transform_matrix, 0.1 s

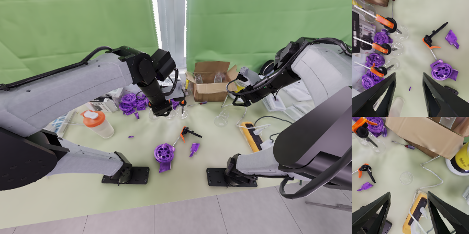R 280 -283 204, 36 24 -90, 55 -83 0, 72. L 233 60 194, 27 -15 -95, -90 -38 -20, 55. Camera -81 -8 544, 61 3 -79, 2 -100 -2
right matrix: 0.751 0.552 0.362 0.280 0.499 -0.834 0.236 -0.283 0.432 0.004 -0.902 0.204; gripper: 0.072
left matrix: 0.331 -0.904 0.270 0.233 -0.914 -0.378 -0.147 0.060 0.235 -0.199 -0.951 0.194; gripper: 0.055

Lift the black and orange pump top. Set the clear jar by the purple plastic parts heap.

right matrix: 0.666 0.669 0.329 0.280 0.593 -0.743 0.311 -0.277 0.453 -0.012 -0.892 0.186
left matrix: 0.129 -0.966 0.223 0.228 -0.979 -0.160 -0.127 0.026 0.158 -0.202 -0.967 0.170
